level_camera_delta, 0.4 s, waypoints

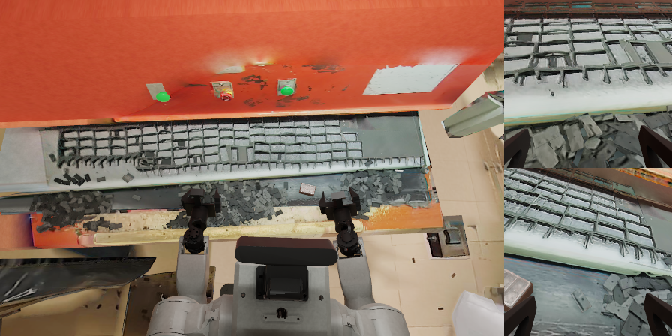R 301 1201 393, -1 37 93, 96 -26 11, 89. L -175 1211 402, 5 39 92, 100 -3 -5, 89. Camera 1351, 0 93 38, 100 0 0

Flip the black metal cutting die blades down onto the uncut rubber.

R507493504499488506473 L534497502501510507486
